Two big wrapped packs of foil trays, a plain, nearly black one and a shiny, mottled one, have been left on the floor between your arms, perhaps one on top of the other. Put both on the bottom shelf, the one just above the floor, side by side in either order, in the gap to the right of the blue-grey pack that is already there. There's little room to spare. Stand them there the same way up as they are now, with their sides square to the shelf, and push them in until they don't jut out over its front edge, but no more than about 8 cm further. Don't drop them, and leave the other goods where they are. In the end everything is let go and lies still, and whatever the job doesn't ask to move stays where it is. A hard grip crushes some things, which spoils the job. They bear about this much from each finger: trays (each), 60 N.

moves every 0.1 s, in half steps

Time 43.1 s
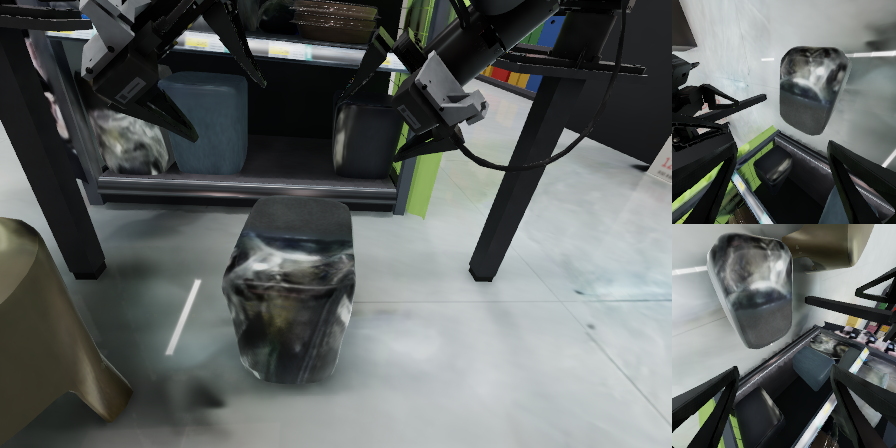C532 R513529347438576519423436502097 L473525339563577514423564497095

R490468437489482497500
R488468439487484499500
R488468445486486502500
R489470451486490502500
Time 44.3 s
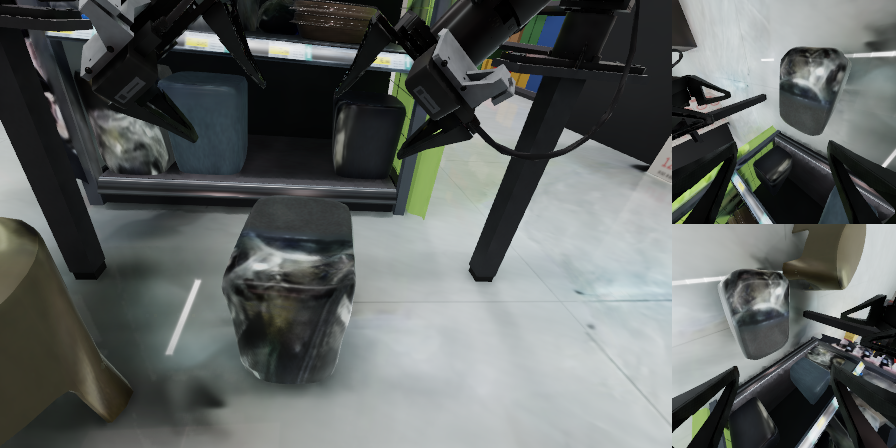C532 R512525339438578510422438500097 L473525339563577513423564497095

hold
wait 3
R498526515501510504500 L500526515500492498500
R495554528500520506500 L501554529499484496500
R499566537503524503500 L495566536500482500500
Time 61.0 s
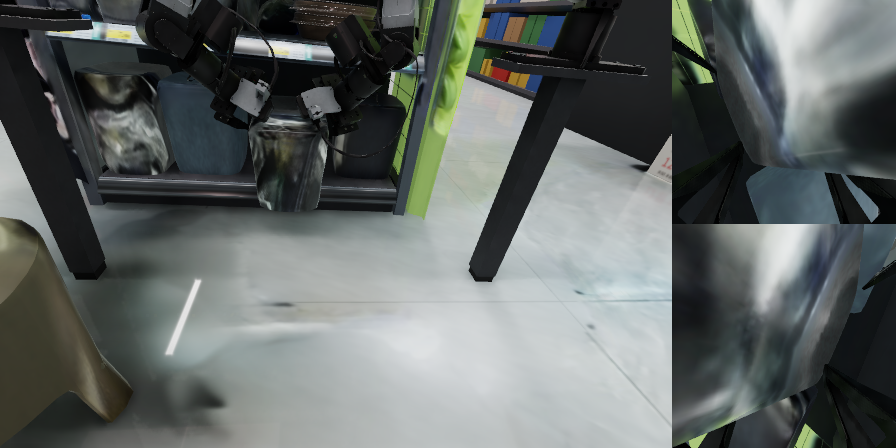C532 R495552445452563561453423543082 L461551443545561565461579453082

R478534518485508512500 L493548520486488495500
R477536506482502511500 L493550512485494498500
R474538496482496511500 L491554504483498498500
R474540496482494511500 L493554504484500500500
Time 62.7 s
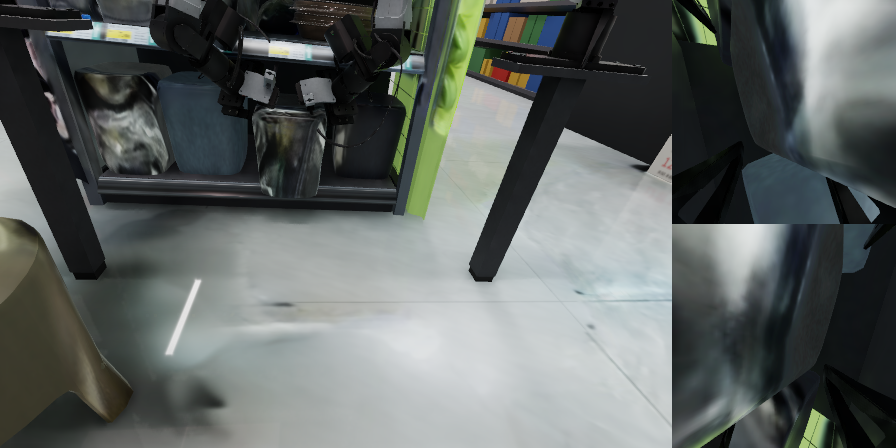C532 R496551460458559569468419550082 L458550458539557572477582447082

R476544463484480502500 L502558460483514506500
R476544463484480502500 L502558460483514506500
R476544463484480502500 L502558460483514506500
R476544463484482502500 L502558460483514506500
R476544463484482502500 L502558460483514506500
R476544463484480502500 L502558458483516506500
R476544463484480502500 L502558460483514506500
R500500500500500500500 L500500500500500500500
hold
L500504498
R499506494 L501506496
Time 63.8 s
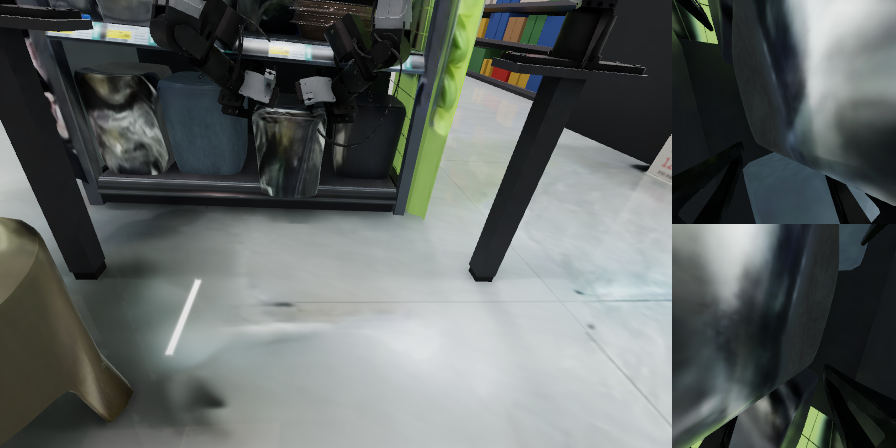C532 R496550460459558570469418549082 L458549459538557573478582448082

R498508492 L501506496
R498508492 L502506493
R515504494 L491504488
R528502495 L480502485
R538500496 L472502480
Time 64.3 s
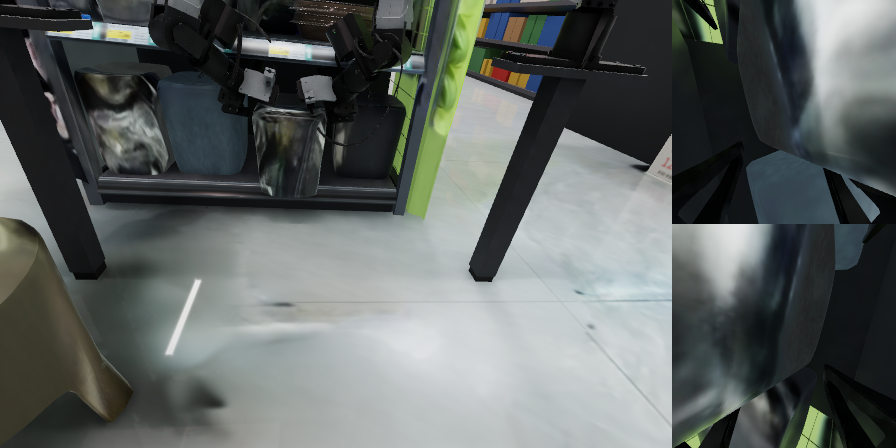C532 R496549461457557570471418549081 L458548459539554574479584450082

R544504493495496495500 L469508475493502504500
R547510490496496491500 L466516472491502506500
R553520489495496489500 L463520470489502507500
R557522488495498487500 L461522471491502506500
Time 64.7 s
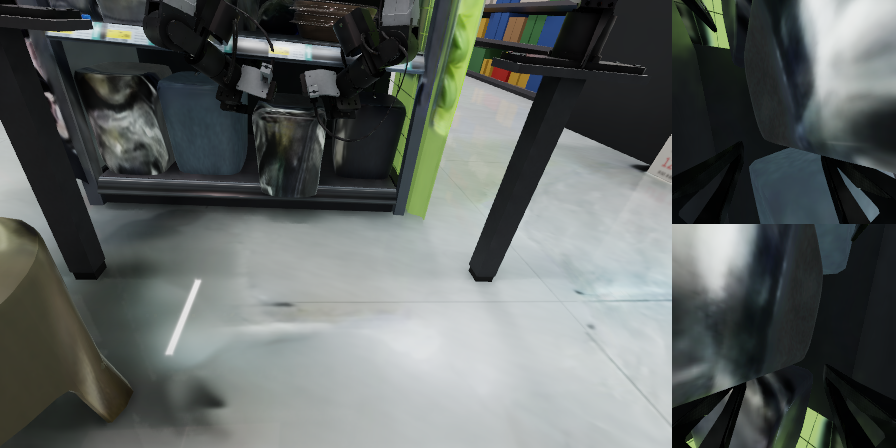C532 R497546461453555569473417548081 L458546458542553573480584450082

R562520492496502485500 L456520474492500508500
R564520498498504484500 L453520477492498510500
R564518500498504486500 L454518481494496510500
R560518501498504486500 L455518485494494510500
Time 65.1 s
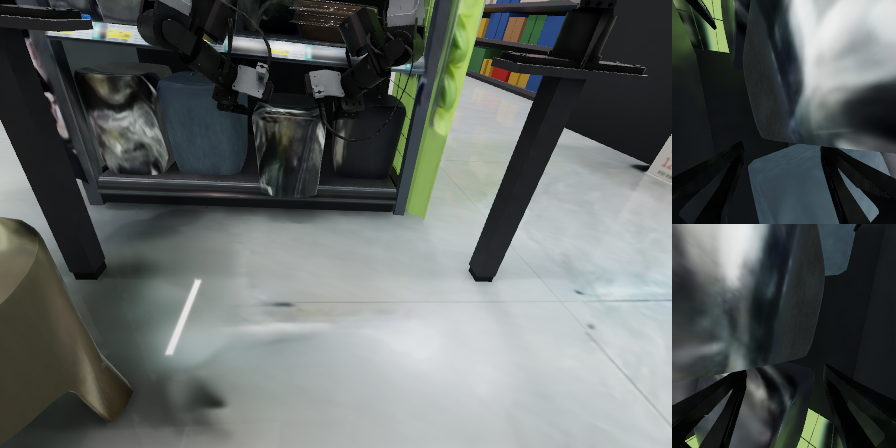C532 R499547460451556567472417548081 L456546456544554572478584450081

R554518501498506486500 L457518486494492510500
R549518500498506486500 L460518488494492508500
R549518500498506486500 L460518488494492508500
R549518500498506486500 L460518488494492508500
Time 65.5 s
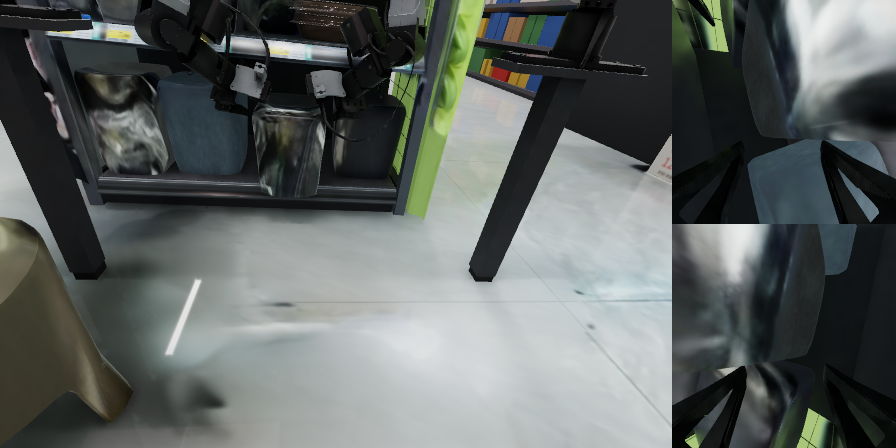C532 R499547460451556567471417549081 L455546456543554572478584450081

R549518500498506486500 L466518490494494508500
R541516500499506488500 L475516492496494507500
R531516498499504490500 L483516492495496505500
R520516497500504492500 L488514493495498505500
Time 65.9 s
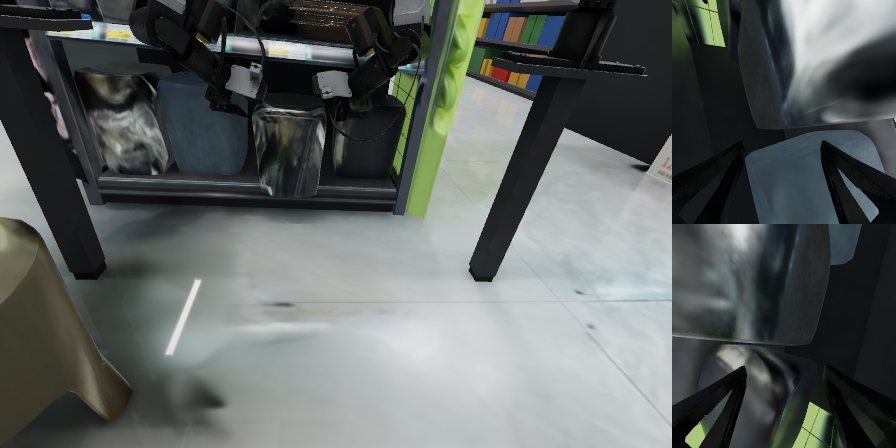C532 R503547460454557568470418549081 L453547455541555572478583449081

R515514496498502492500 L490514494
R511514495499500494500 L492512494
R509514494 L495508495
R505512495 L495508497
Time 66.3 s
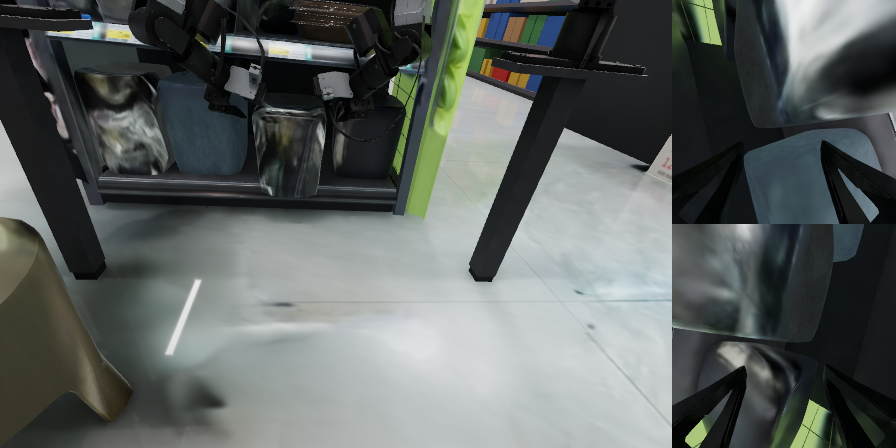C532 R504547461456558569470418549081 L452547455540557572477582448081

R505512497 L497506497
R505510497 L497506497
R505510497 L499506496
R505510497 L500504498
R503510497 L500504498
R503510497 L500504498
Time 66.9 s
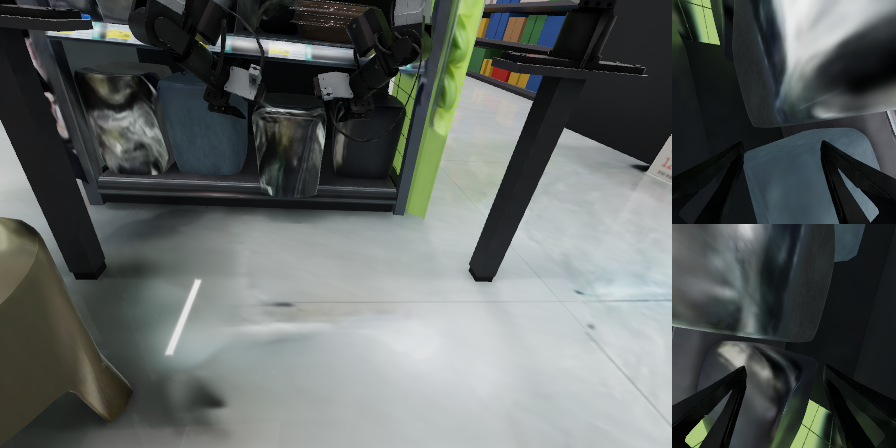C532 R504547460456558568469419549081 L452548455540557572477582448081

R503508497
R503508497
R503508497
R501506498
hold
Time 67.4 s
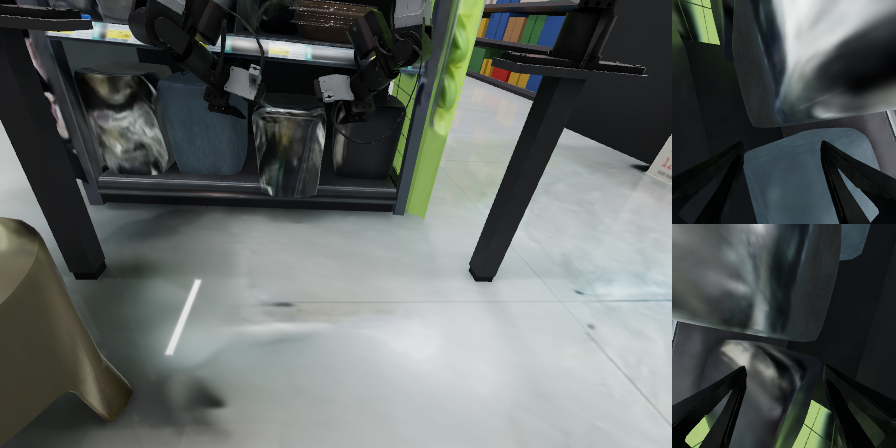C532 R505548460456559568468419550081 L452548455540557572477582448081

hold
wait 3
R502498483498506507500 L498498469497502503500
R504498466496514516500 L497492439493506506500
R506498453495520522500 L498484418489508507500
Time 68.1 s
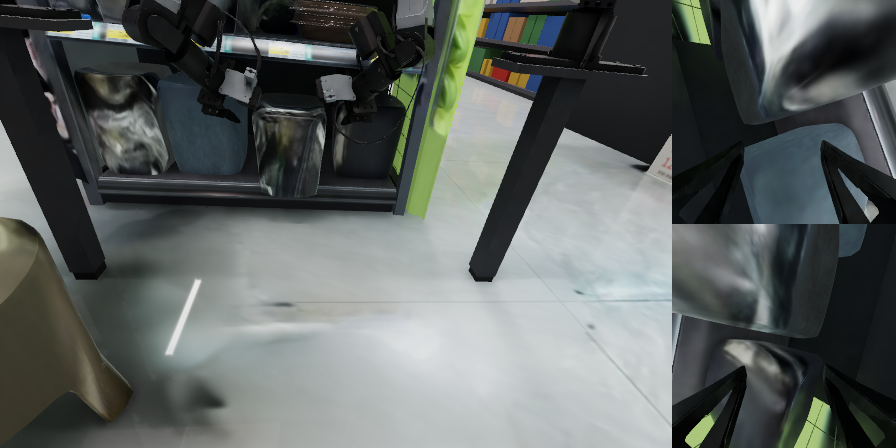C532 R506548458457558569473419551081 L449550448538562568473578444081

R502498458495518520500 L510472442496508501500
R504498458495520520500 L518450456500506498500
R506494457496524524500 L512444451500504498500
R505494449494526526500 L510438435496506501500
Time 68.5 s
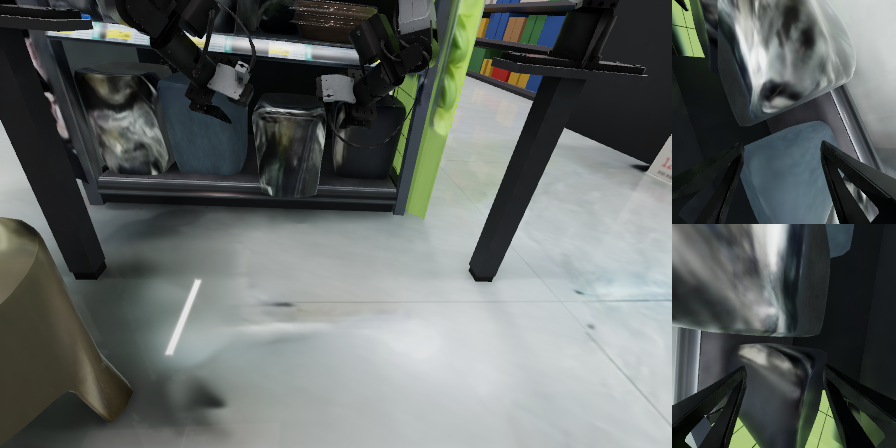C532 R507548451457556571484418555081 L449546437539567563467574441081

R507496461495522522500 L511450456
R508494465496524524500 L508442461500504498500
R507492461494526526500 L504434458498504499500
R505494449495528528500 L503422446496508499500
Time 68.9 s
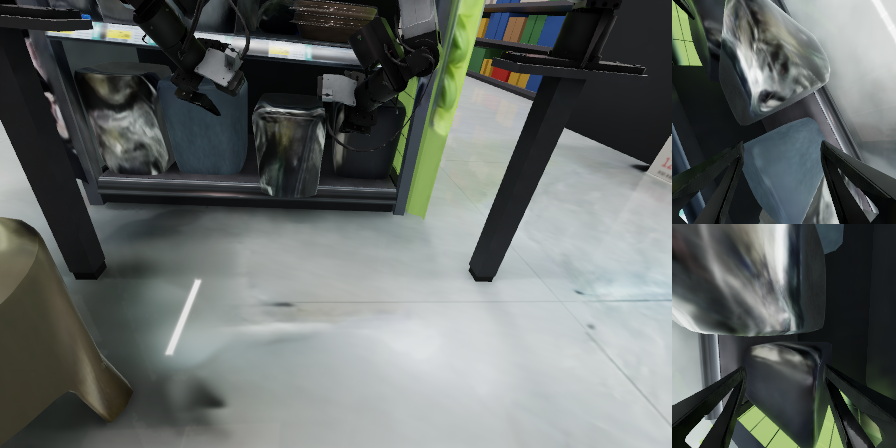C532 R507549444458554573497419558081 L447540427537572558462569439081

R505492462496524526500 L512434466499506494500
R508492465496526526500 L511432470499506494500
R509490463497528528500 L503430462496506499500
R506490451495528530500 L505412455495508497500
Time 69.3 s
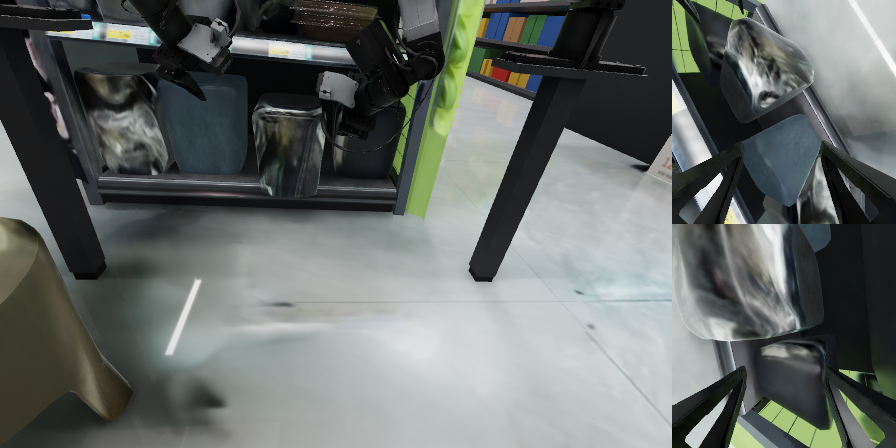C532 R508548438460552576511421560081 L444531419535578552456563436081

R509492463498524523500 L516426473500506492500
R510492466496526526500 L515426478500506492500
R509490463497528528500 L502428468496506499500
R504490451496528532500 L508408467497508495500
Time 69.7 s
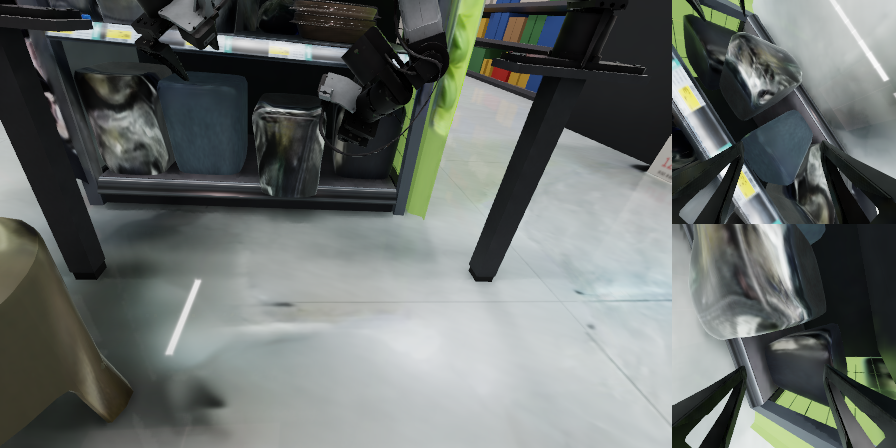C532 R510550431464552578522424561081 L440522412532583546450556434081

R499484463499524529500 L525416485500506485500
R493478456497530538500 L537440501504504483500
R488476443497536546500 L534464504505504486500
R467470428497540559500 L527476501502504491500
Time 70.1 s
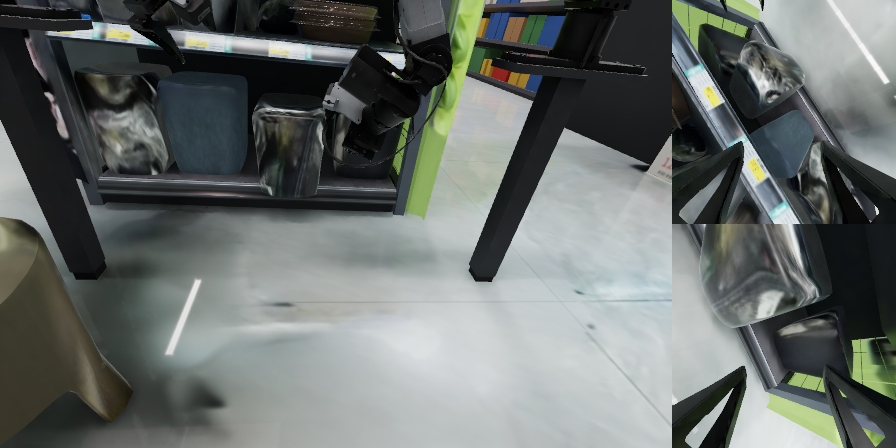C532 R514553422472553580530425560081 L441516411534582546452558434081

R448460425496544573500 L525478502502504491500
R429460434496548582504 L526476504504504491500
R416466437496548588500 L528476503504504491500
R403482451494548588500 L523478502504504491500
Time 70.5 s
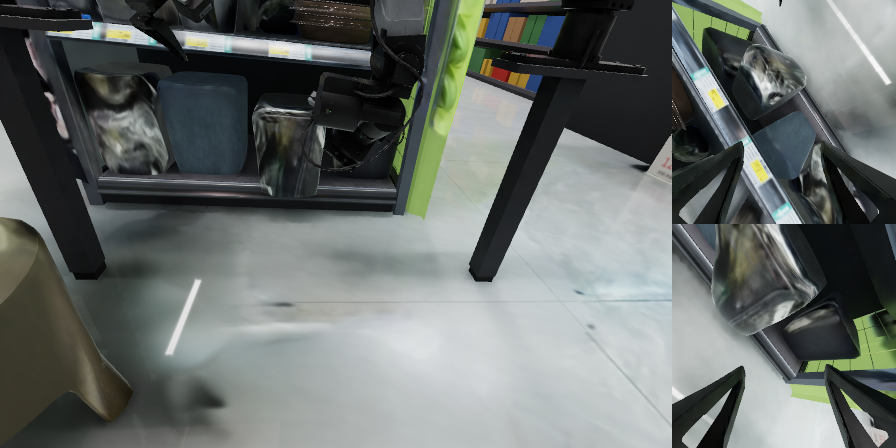C532 R508553412479549585556435552084 L443515411536581547452559435081

R407502460495546584500 L515486502502502493500
R419522475494544574500 L508494500
R423528483495542569500 L506498500
R419528492495540567500 L504498499
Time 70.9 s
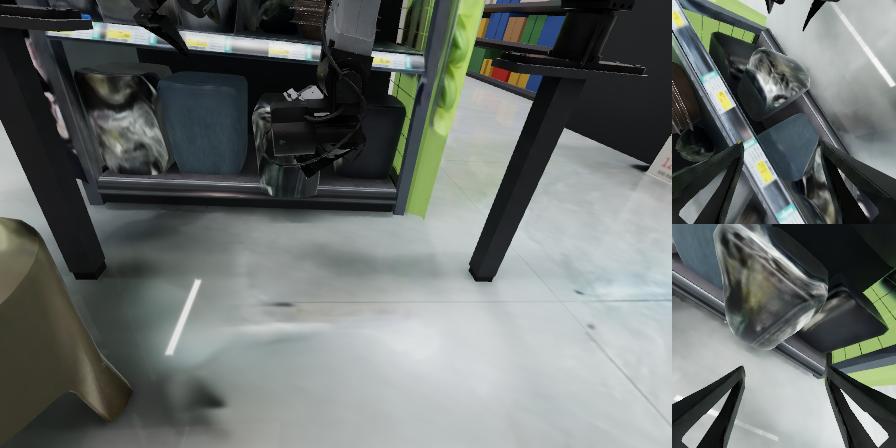C532 R496558408485547587581455538084 L444513412538579547453561436081

R417528499497538567500
R442512500499526552500
R453510516499526546500
R459508527500524539500
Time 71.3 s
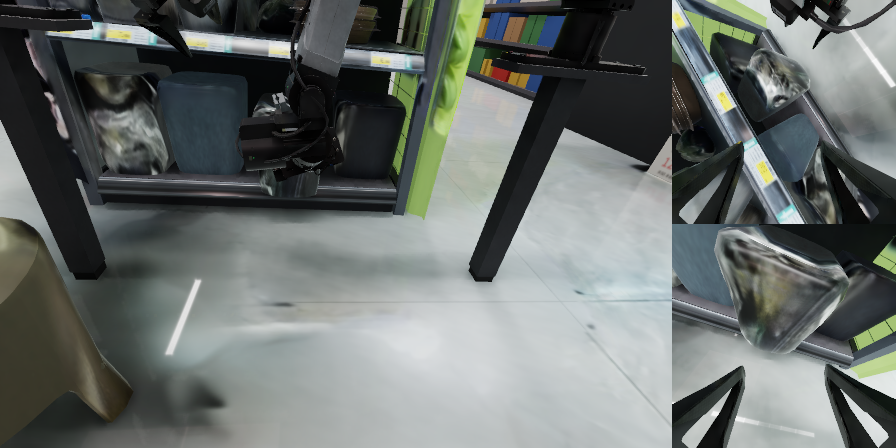C532 R487563408488547588593475526084 L444513412538579547453561436081

R456510530499524537500
R471504522501518527500
R476500519502514522500
R478498518502512522500
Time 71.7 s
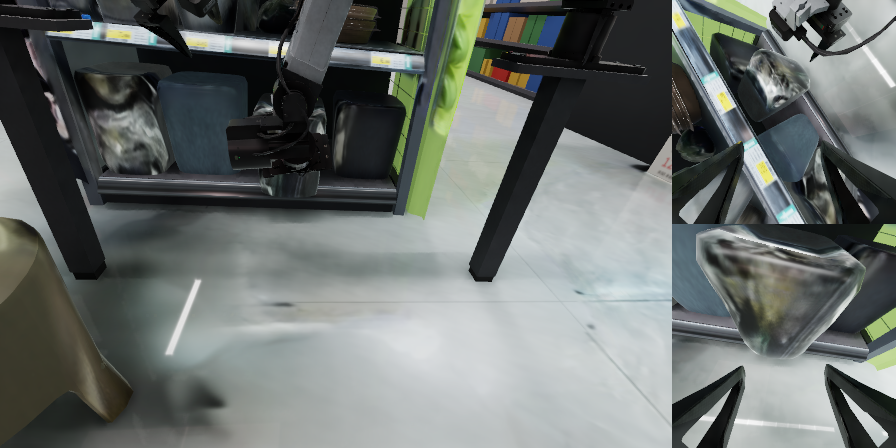C532 R484566412491547588597486517084 L444513412538579547453561436081

R481496521501512520500
R483496523501512518500
R482496519501510518500
R482498517500510516500
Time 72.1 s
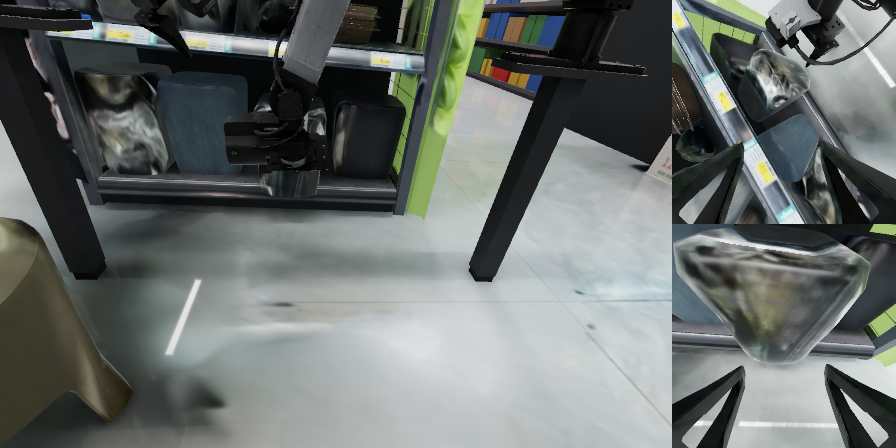C532 R483566416493547588599491512084 L444513412538579547453561436081

R483498515500510516500
R483498515500508516500
R486496510501506512500
R489496505502504510500
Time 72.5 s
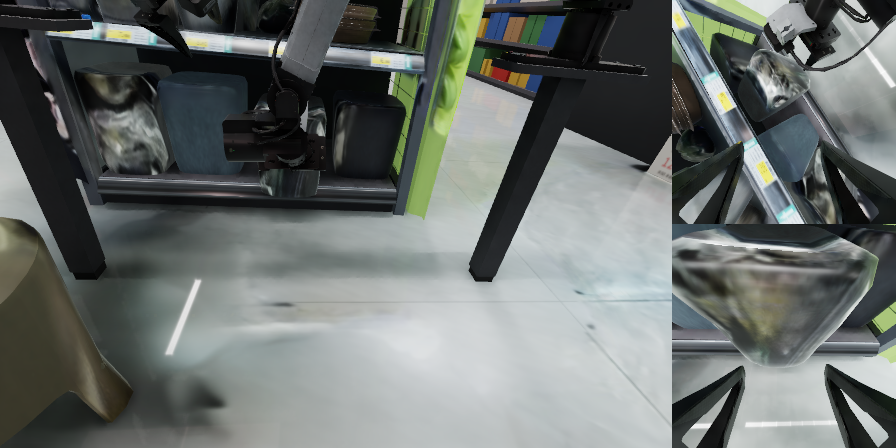C532 R483567418494548588600495509084 L444513412539579547453561436081

R488494501502502508500
R487494499502502508500
R487492499504502507500
R485492500504502507500
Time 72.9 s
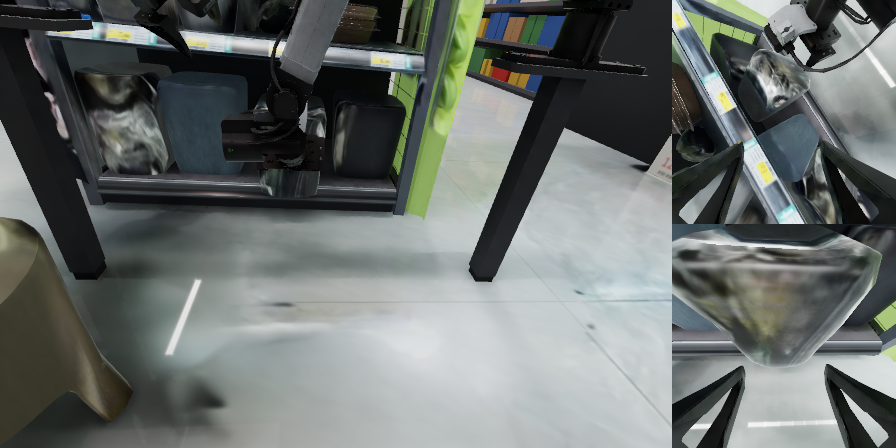C532 R482567418494548588600497508084 L444513412539579547453561436081

R490492501503500505500
R496494501
R500494502
R500496500
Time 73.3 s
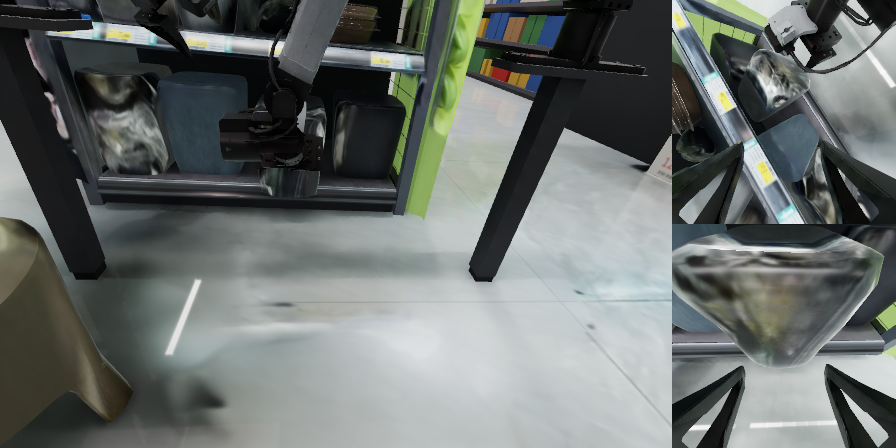C532 R481567418494547588600498508084 L444513412539579547453561436081

hold
hold
hold
hold
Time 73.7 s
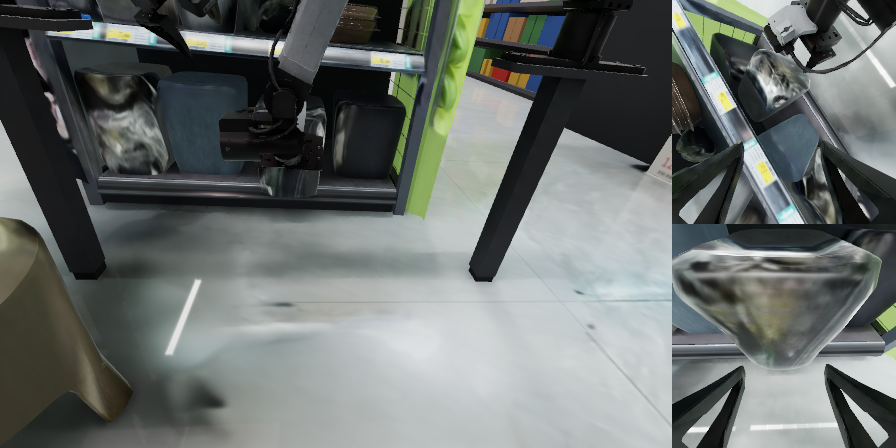C532 R481566418494546588600499508084 L444513412539579547453561436081

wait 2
R487500516500496498493
R472500534500492498493
R480500551500492494500
R496500563501496487500
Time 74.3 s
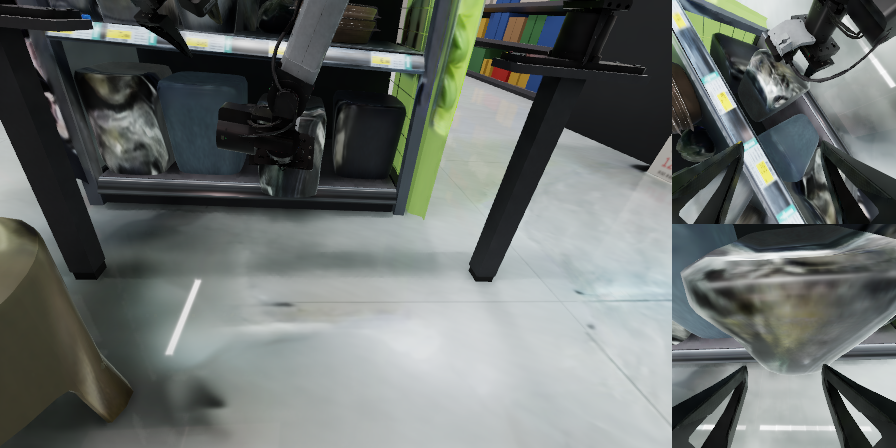C532 R477567422489546588599505510078 L444513412539579547453561436081

R503498569500496484500
R497494569499496488500
R494492582499498488500
R491488595497498488500
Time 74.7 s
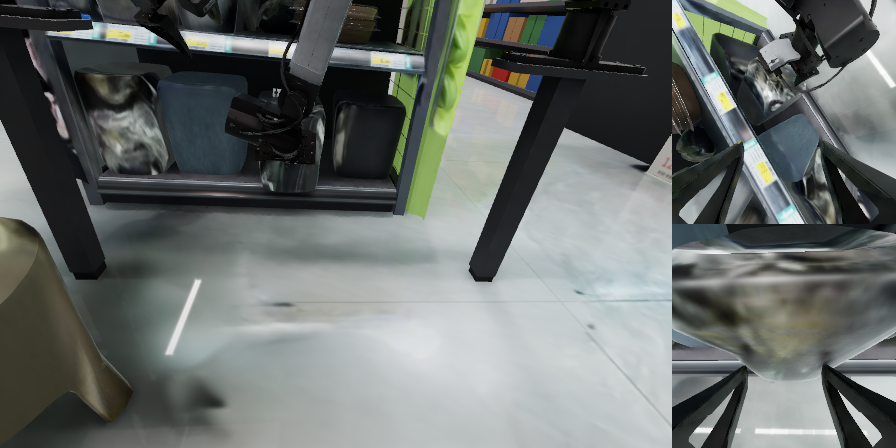C532 R476568432489545588599503511078 L444513412539579547453561436081

R492488574498498490500
R496490573497496488500
R493490576498496490500
R492490564498498492500
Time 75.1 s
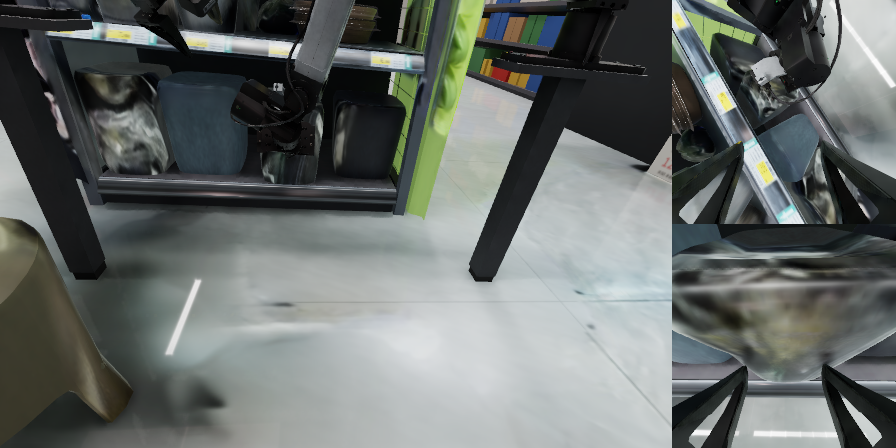C532 R476567443490546588599501511078 L444513412539579547453561436081

R493494568498498492500
R487492571
R484494574
R486496574
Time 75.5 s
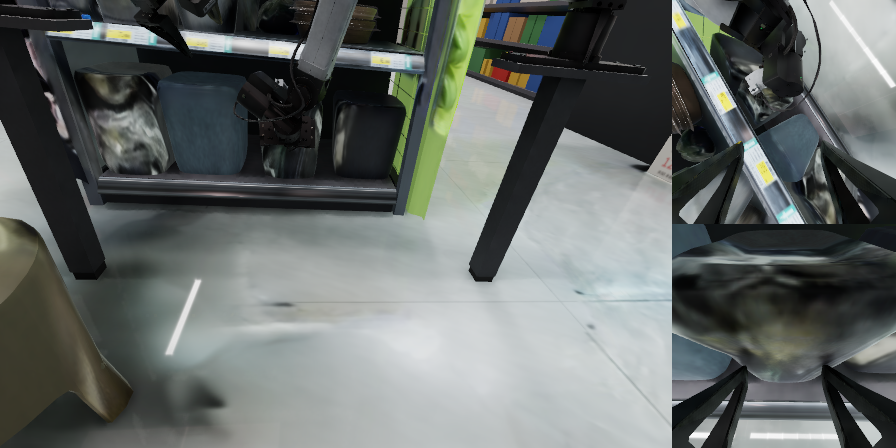C532 R476567452491546589599500511078 L444513412539579547453561436081

R489498552
R490500532
R490492492
R491484463
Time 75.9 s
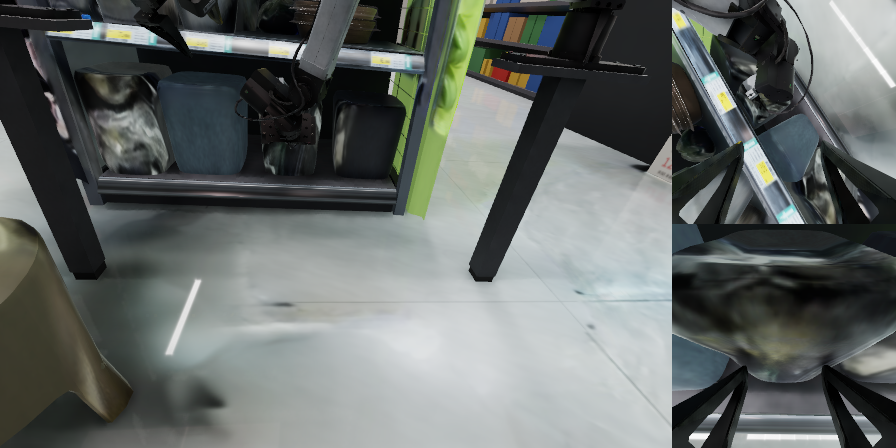C532 R476567456492546588599497511078 L444513412539579547453561436081

R494476437
R490462420
R473442420499498513500
R462432450501502520500
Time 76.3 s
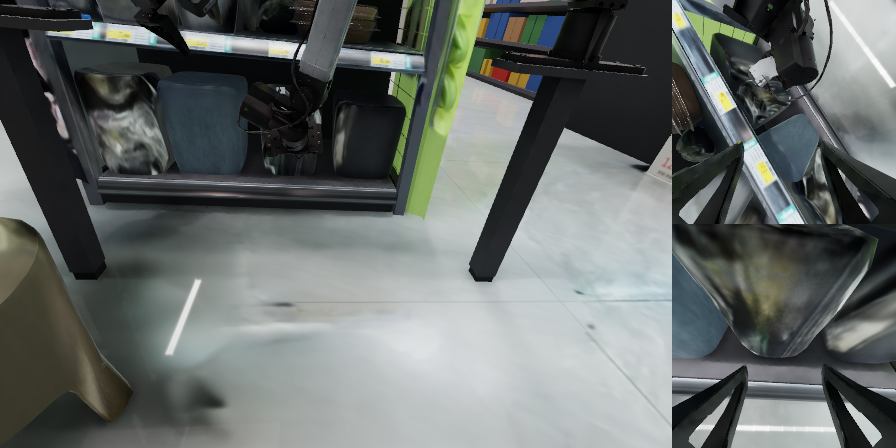C532 R480568444493548587599491513078 L444513412539579547453561436081

R464434464501504520500
R473444468502504516500
R478452464502502514500
R476454465502500514500
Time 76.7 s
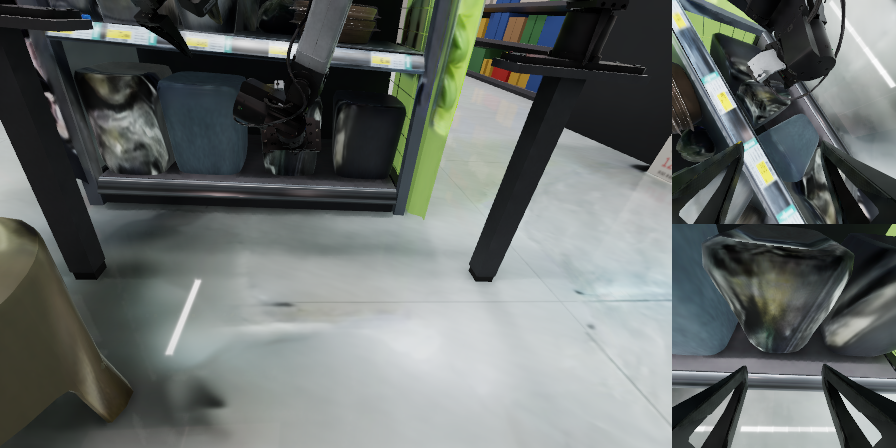C532 R480565439493547588599493512078 L444513412539579547453561436081

R474454470502500514500
R474454478499502513500
R474454480499502513500
R472454478500502515500
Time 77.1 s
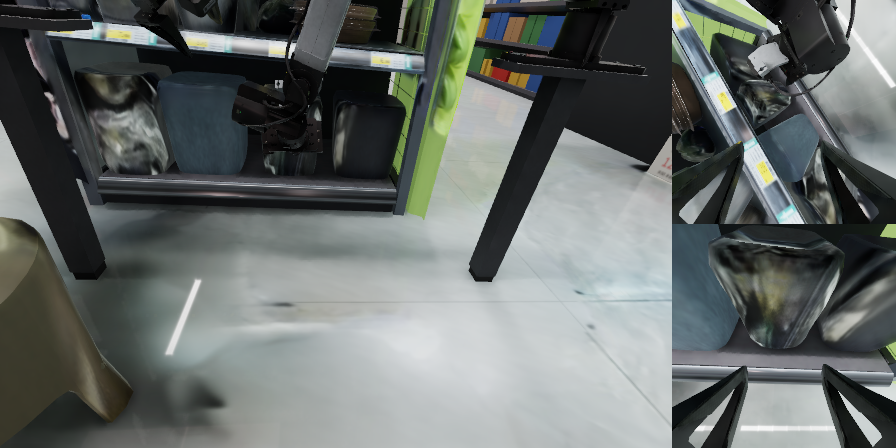C532 R481565435494547588599493511078 L444513412539579547453561436081

R469452477502500514500
R470454479501500512500
R471456485501500512500
R471458491499500513500
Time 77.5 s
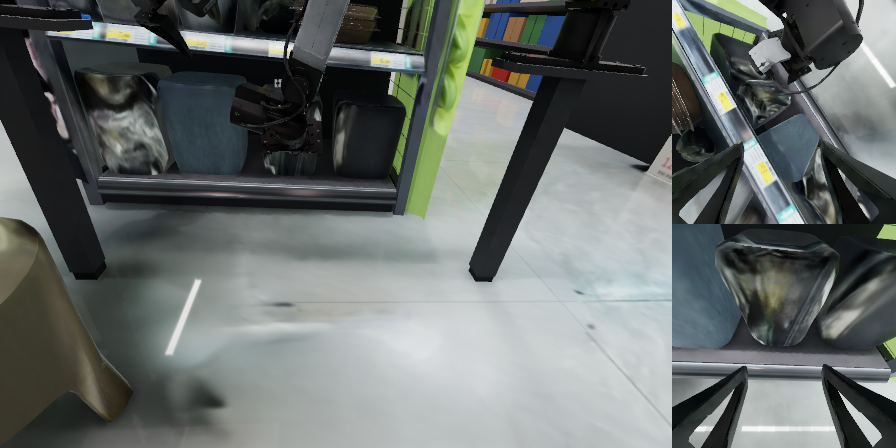C532 R481564433493547588599493511078 L444513412539579547453561436081

R469458493499500513500
R469458493499500511500
R472460495499498511500
R470462495501498510500
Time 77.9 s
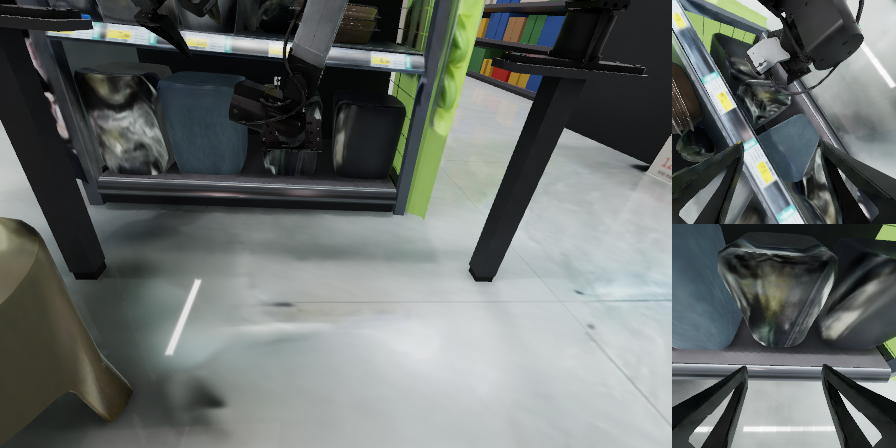C532 R480562433493547588599495511078 L444513412539579547453561436081

R474468494500498508500
R482482494
R493494496
hold
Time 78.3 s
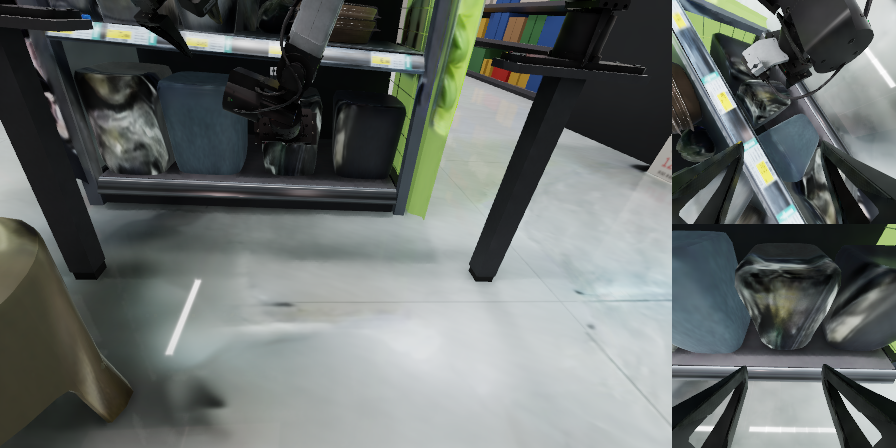C532 R477559432491546588599498511078 L444513412539579547453561436081

hold
hold
hold
hold
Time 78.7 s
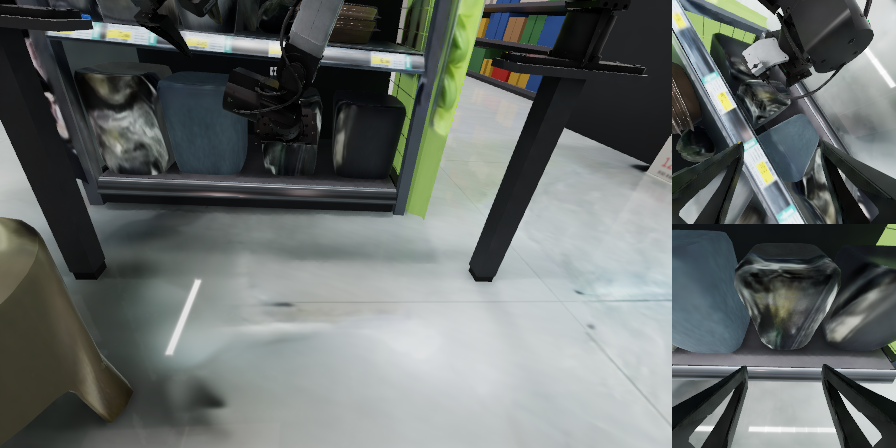C532 R477559432491547588599498511078 L444513412539579547453561436081

hold
hold
hold
hold
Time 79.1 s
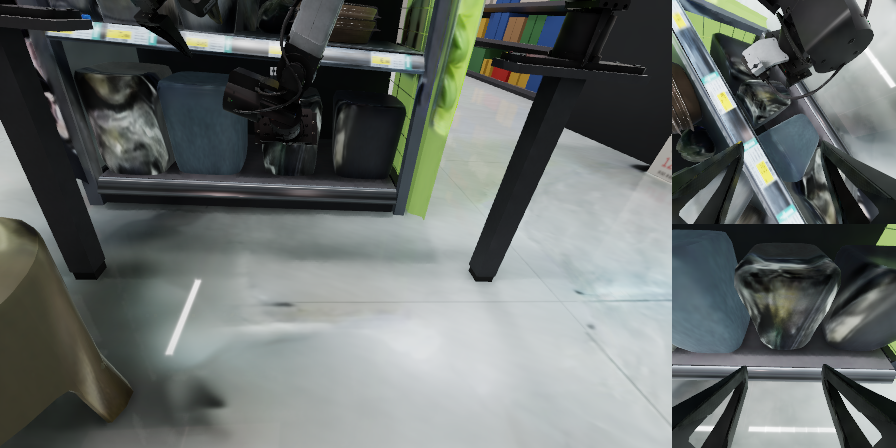C532 R477559432491547588599498511078 L444513412539579547453561436081

hold
hold
hold
hold
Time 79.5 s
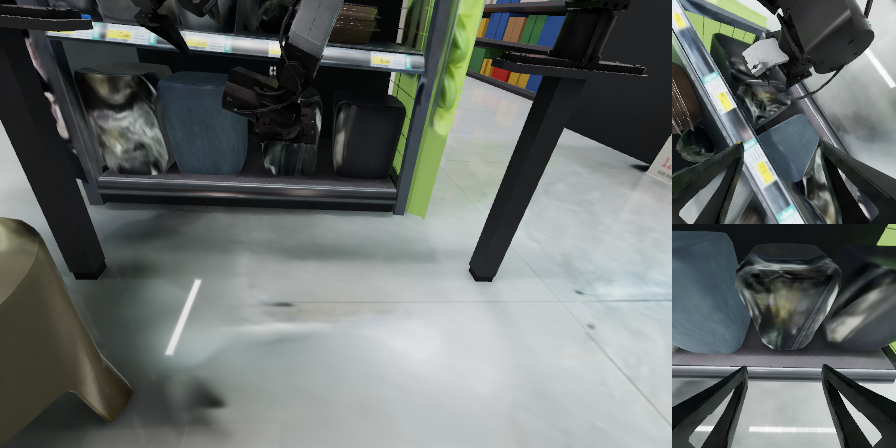C532 R477559432491546588599498511078 L444513412539579547453561436081

done
